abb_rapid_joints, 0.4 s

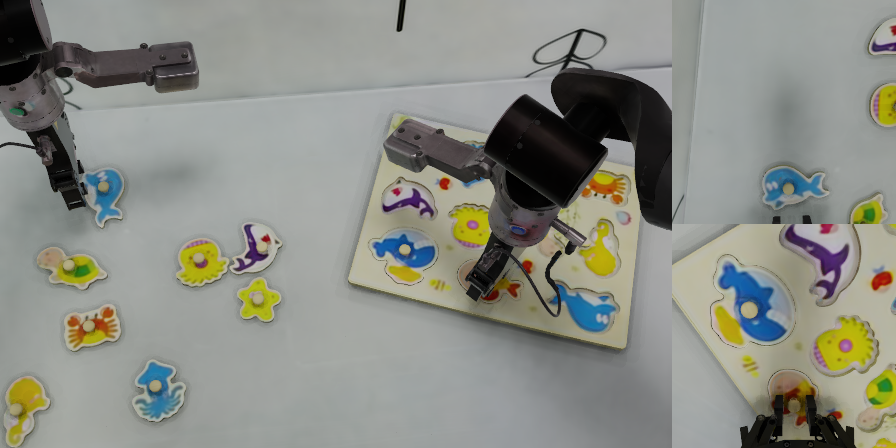R joints 91 25 -125 -75 99 56 2, 451 -144 25, 0 0 -100, 76 -66 0, 21. L joints -87 22 129 -37 -42 21 -63, 557 307 49, 0 0 -100, -96 -28 0, 21. Camera 115 21 847, 44 0 -90, 0 -100 0
T_ROB_R: MoveAbsJ [91.0,24.5,-125.4,-74.9,99.3,56.2,1.7], vmax, fine, tool0;
T_ROB_R: g_MoveTo 20.6;
T_ROB_L: MoveAbsJ [-87.0,22.4,128.5,-37.1,-42.4,21.4,-62.5], vmax, fine, tool0;
T_ROB_L: g_MoveTo 21.0;

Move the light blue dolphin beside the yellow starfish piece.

T_ROB_R: MoveAbsJ [97.4,25.9,-128.0,-79.7,103.3,57.2,1.1], vmax, fine, tool0;
T_ROB_R: g_MoveTo 20.9;
T_ROB_L: g_MoveTo 20.8;
